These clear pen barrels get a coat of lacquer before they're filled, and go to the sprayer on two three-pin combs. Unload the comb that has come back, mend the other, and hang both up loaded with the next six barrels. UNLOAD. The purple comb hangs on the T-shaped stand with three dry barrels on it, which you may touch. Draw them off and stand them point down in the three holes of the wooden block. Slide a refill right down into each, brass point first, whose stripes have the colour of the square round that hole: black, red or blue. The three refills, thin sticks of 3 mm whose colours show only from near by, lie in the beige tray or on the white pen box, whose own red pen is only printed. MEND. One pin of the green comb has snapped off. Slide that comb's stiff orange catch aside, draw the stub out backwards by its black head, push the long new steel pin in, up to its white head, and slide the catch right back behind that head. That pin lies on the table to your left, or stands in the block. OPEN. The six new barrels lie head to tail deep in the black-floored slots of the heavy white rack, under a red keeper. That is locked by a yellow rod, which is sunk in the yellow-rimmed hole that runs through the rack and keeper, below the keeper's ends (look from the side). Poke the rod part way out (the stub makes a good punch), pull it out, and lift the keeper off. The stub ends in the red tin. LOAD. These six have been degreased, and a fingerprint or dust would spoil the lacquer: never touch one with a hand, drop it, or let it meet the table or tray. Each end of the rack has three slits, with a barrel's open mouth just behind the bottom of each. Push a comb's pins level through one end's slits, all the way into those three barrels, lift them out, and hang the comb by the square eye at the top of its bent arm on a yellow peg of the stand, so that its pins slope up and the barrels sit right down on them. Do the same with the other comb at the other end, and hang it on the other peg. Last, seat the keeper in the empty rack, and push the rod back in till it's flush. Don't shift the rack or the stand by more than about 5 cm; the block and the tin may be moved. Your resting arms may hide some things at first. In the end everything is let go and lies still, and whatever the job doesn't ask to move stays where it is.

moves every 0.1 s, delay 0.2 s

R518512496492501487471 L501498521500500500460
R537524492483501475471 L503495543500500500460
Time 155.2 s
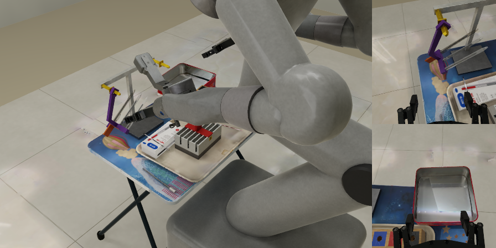C537 R519659577432560542554502584071e626606500 L464659477447559561576502565071e543590383

R542522495482502472480 L502501556494501493460
R541521497483502471495 L501512556487502486474
R542522496483501470500 L516500537483504485485
R524513501491499481500e524477600 L515493517491503492494
R538522495485500473500e511473605 L525490507489503491500
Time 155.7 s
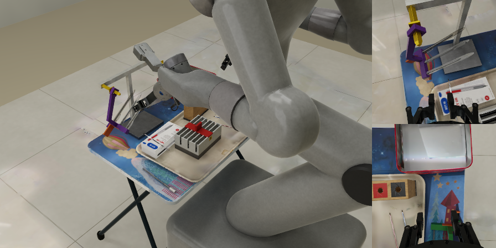C537 R537671573466592521558503581042e626607515 L469663496461579548578501562015e537605395

R539520496488500475500e506473588 L540493487483505487500
R535515499491500479500e504474571 L525486498492504492500
R528509503495500485500e503476554 L532489481486506491500e422499478
R517504506499499491500e502485531 L526492483488506493500e441499487
R506501505501499497500 L519494485490506496500e459498492
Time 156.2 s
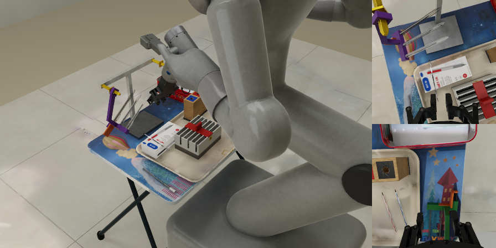C537 R546677570486599508559502580042e630601539 L480660496474589538580498560014e527611400

L510496489493504499500e476498496
L500498498
hold
hold
hold
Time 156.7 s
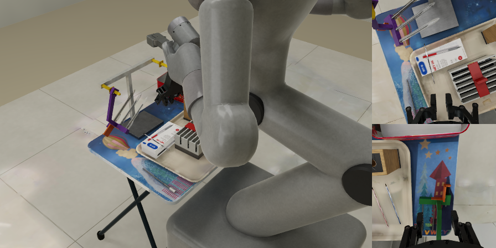C537 R547677571489599508559500581042e630596549 L485658493479593531583500557014e515610397

hold
R502503499502480498500
R503506499504461496500
R506507501505454494488
R506507502505453494488e481449560
R506506503505453494492e478458546
R505505504505453495500
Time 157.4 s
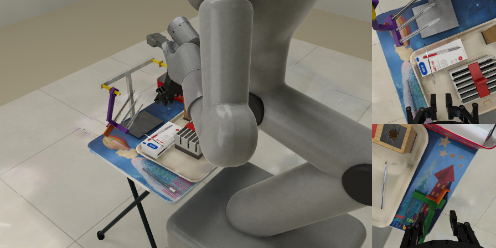C537 R548680569489599507501493600032e628583564 L485658493479593531583500556014e515610397

R503505503504454496500
R503505502504454496500
R503505502504454496500
R503506501503454496500
R503507501503455496500
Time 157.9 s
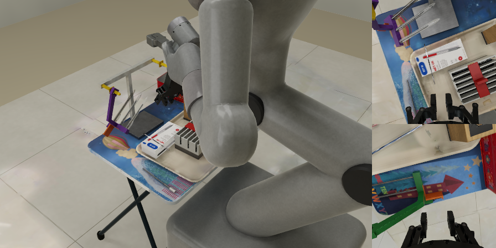C537 R551684569491599506424490564031e620571578 L485658493479593531583500556014e515610397

R503507501503455496500
R502507499503454496500
R501507500503454497500
R501507499502454497500
R502507499502455497500e496505500
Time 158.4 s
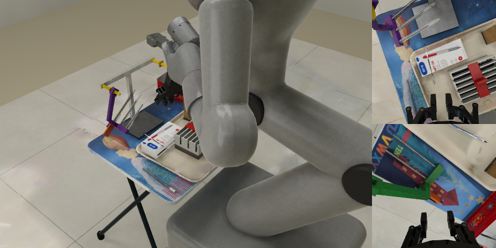C537 R553688569494600505401495484031e617569580 L485658493479593531583500556014e515610397

R499504500501474498500e499505499
R498502498499494500500
R496500499
R498500500
R498499501
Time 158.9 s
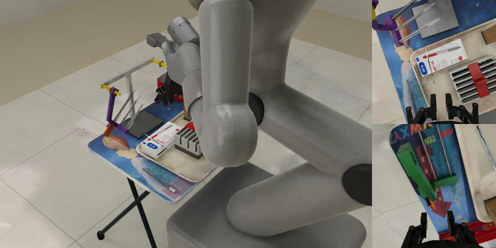C537 R554690568495600504415498447031e615570580 L485658493479593531583500556014e515610397

R498499501
R498499501
R498499500
R498499500
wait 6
R501508499501484499500
R503516499501469498500
R504513498500479498500
R502505500500494499500
hold
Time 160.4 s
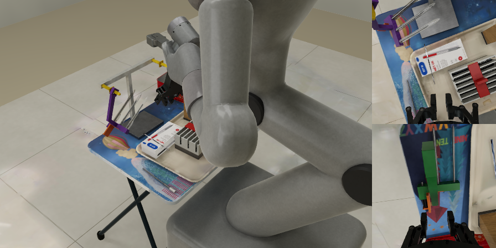C537 R554693568495600503432499426031e614571581 L485658493479593531583500556014e515610397

hold
R501512499500500499491
R502523498500500499491
R505523496500500499494
R507518495
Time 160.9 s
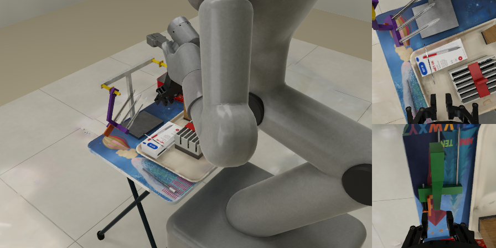C537 R554697568495600503433499426023e612573581 L485658493479593531583500556014e515610397

R504509497500500499477
R502504498500499500477
R501501499500499500487
R502501499500500500491
R502501499500500500491
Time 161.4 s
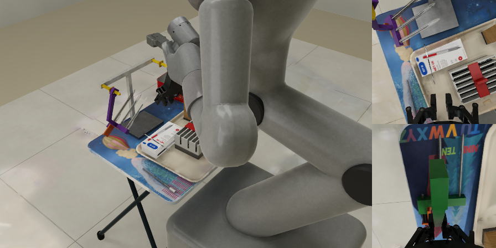C537 R555702567496600503433500426010e611575580 L485658493479593531583500556014e512610397

R502501499500500500491
R502501499
R502501499
R502501499
R502501499
R502501499
R502501499
R502501499
R502501499
R502501499
R502501499
R502501499
R502501499
R502501499
R502489499 L501501508502505499500
R502476499 L501503516504510499500
R485464490501485502491 L498502513506515501500e439479485
R468458480502471505491 L498500509507520502500e426465479
R459461470502465506491 L494500504506522504500
R459467468503465506491 L495499505507521504500
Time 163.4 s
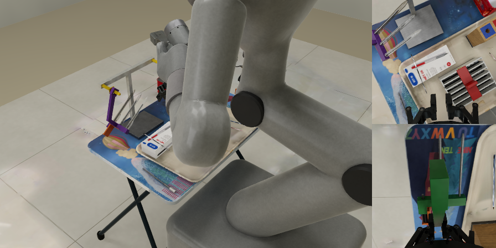C537 R551689562493600503450499413010e611572581 L487659499488590543592494538014e498604393

R455471464504465507491 L496499504508520505500
R454472463505465507491 L497500504508520505500
R453474462506465506491e469515502 L499501504508520505500
R453475462506465506491e463514501 L498500505509520506500
R451477460506466507491 L498500505510519506500
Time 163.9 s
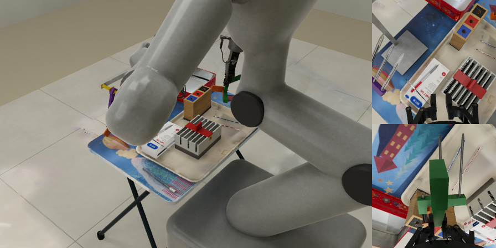C537 R530675546481598504511506401010e600574583 L486658503501581559600499501014e477587388

R452478461508466507491 L497500505510518507500
R453478461510465507491 L498500505511517507500
R453478462510465507491e427481498 L499500506512517507500
R452479468511466506491e421465495 L498501505512517508500
R449478477514466507491 L498501506512516508500
